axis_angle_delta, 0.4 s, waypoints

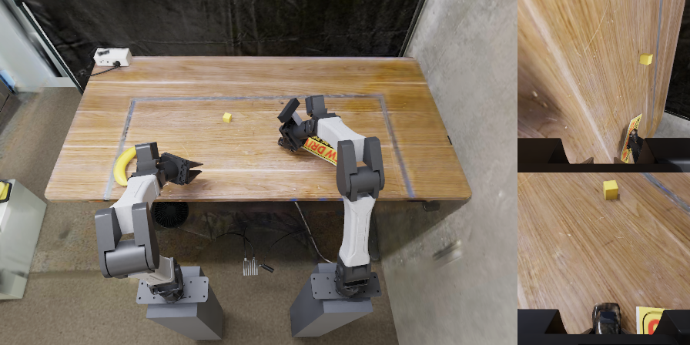R 491 -117 47, 38 60 -71, 84 -54 1, 29. L 351 185 111, 65 -40 -64, 61 -22 76, 23. Camera -195 25 965, 52 -3 -85, -3 -100 2

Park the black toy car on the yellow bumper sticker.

right position: 3.6 -5.2 0.7; rotation: -0.01 -0.22 -0.98 2.0; gripper: 0.0
left rotation: -0.79 0.17 -0.59 0.1; gripper: 2.4
